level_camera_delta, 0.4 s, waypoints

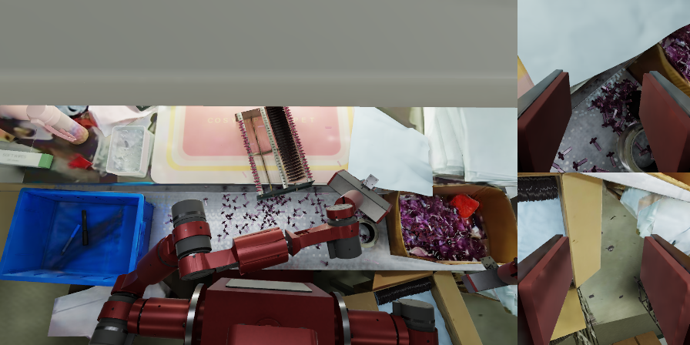R 671 812 -86, 43 89 -16, 89 -38 27, 36. L 331 770 179, 55 75 36, 70 -18 -69, 35. Base. Camera 1036, 0 96 28, 100 0 0

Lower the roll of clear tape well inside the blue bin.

R500500500500500500499 L552667430517552514499 B500500500
